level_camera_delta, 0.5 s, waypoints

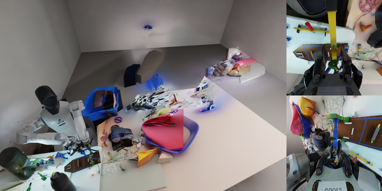R -653 1405 835, 68 72 -9, -71 64 -28, 11. L -629 1475 945, -6 98 21, 93 -2 37, 42. Camera 1658, 0 62 78, 100 0 0

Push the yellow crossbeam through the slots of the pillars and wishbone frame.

R500500500500500500489 L452508616466500486501
